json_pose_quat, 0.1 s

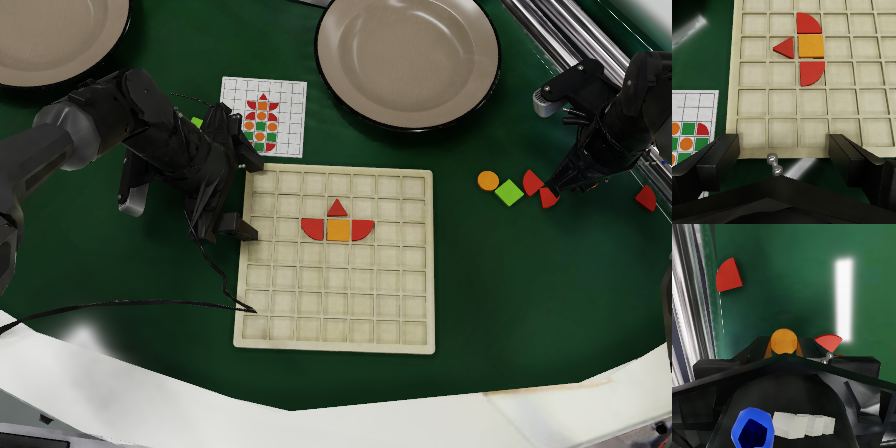R 429 -289 36, 5 -5 -100, -67 74 -7, 24. L 344 99 22, 4 -50 -87, -100 -9 0, 76. Camera -7 -1 865, 37 0 -93, 12 -99 5
{"right": {"position": [0.429, -0.289, 0.036], "rotation": [0.014, -0.357, 0.934, -0.030], "gripper": 0.024}, "left": {"position": [0.344, 0.099, 0.022], "rotation": [0.177, 0.713, -0.651, 0.190], "gripper": 0.076}}

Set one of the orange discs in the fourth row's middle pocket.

{"right": {"position": [0.424, -0.249, 0.047], "rotation": [0.014, -0.307, 0.951, -0.012], "gripper": 0.011}, "left": {"position": [0.337, 0.101, 0.007], "rotation": [0.186, 0.720, -0.646, 0.172]}}
